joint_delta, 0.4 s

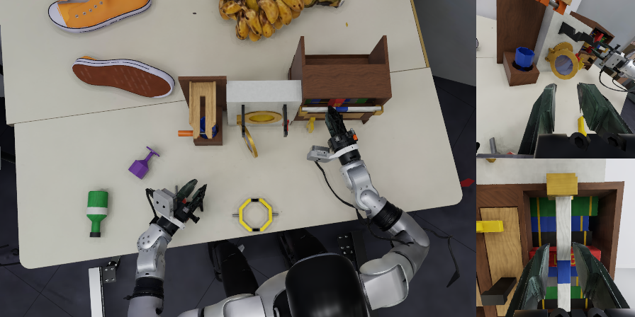R joints -24 -45 29 -16 -45 28 2, 393 -163 151, 99 15 1, -1 -1 100, 28. L joints 4 82 -14 -7 -91 -4 -40, 288 179 133, 66 -74 -13, -64 -65 41, 27. Camera 140 118 1106, 19 -4 -98, -21 -98 0

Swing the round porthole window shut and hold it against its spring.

R580473485412485527492501 L292337379607598557505473
